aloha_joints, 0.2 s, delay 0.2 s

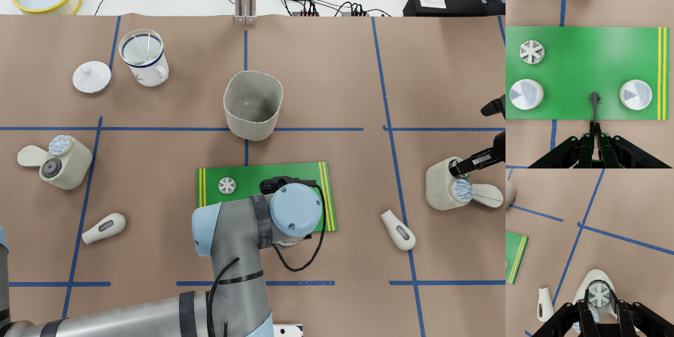R joints 56 -92 97 -54 131 31, 451 -521 82, 2 19 -98, 34 -92 -17, 43. L joints -15 -147 -76 -92 -100 -83, 300 -87 17, -1 0 -100, 5 -100 0, 4. Camera 189 -15 792, 35 -1 -94, -1 -100 1
[-0.270, -2.565, -1.325, -1.606, -1.745, -1.450, 0.05, 0.983, -1.611, 1.693, -0.944, 2.289, 0.535, 0.51]

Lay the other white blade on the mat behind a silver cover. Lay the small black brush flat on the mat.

[-0.277, -2.564, -1.385, -1.549, -1.751, -1.445, 0.00, 1.005, -1.620, 1.726, -0.981, 2.305, 0.515, 0.03]
